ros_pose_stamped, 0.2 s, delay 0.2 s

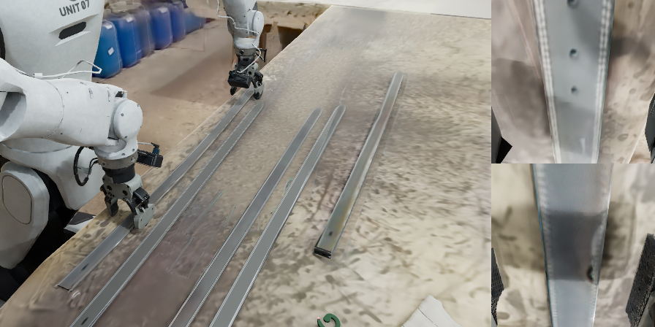R 232 -64 12, 0 0 -100, 100 4 0, 77. L 179 629 15, 0 0 -100, -99 -11 0, 83. Camera 759 -579 606, -36 75 -55, 90 43 0
right_pose: {position: {x: 0.2325, y: -0.0645, z: 0.0125}, orientation: {x: 0.693, y: 0.721, z: 0.000, w: 0.000}}
right_gripper: {position: 0.0771}
left_pose: {position: {x: 0.1793, y: 0.6292, z: 0.0146}, orientation: {x: -0.744, y: 0.668, z: -0.003, w: 0.000}}
left_gripper: {position: 0.0831}

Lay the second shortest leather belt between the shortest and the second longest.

right_pose: {position: {x: 0.2352, y: -0.0655, z: 0.0126}, orientation: {x: 0.696, y: 0.718, z: 0.001, w: 0.000}}
left_pose: {position: {x: 0.1792, y: 0.6288, z: 0.0136}, orientation: {x: -0.745, y: 0.667, z: -0.002, w: 0.000}}
left_gripper: {position: 0.0833}
